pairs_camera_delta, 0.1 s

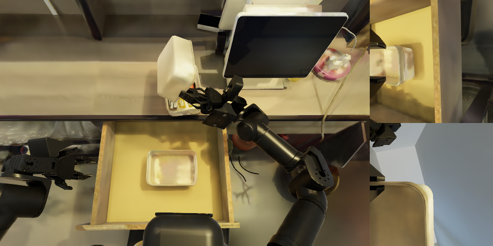R -5 -103 758, -92 -24 -30, 2 -80 60, 4. L -334 159 760, 43 24 87, 0 -96 27, 39. Camera 867, 2 -37 -93

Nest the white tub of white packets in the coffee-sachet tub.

R: position x=-14 y=+18 z=-8 rotation rx=+3.3 ry=+1.5 rz=-3.7 grip=-4 | L: position x=+0 y=+0 z=+0 rotation rx=+0.1 ry=+0.0 rz=+0.0 grip=+1
